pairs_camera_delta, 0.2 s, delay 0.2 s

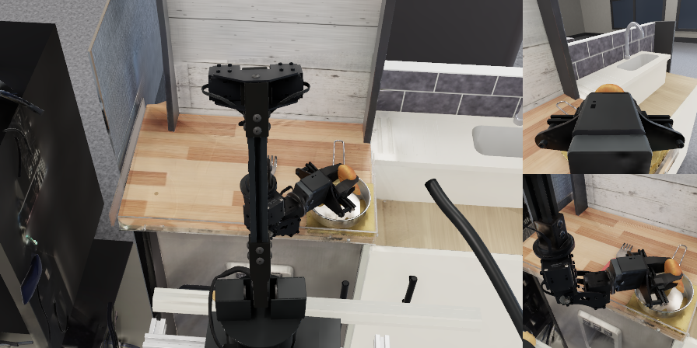R 122 8 1029, 76 -37 54, 63 64 -44, 21. Camera 854, 0 -66 -75

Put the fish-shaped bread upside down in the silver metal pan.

position x=-3 y=+14 z=+21 rotation rx=-3.8 ry=+1.6 rz=-1.9 grip=+23
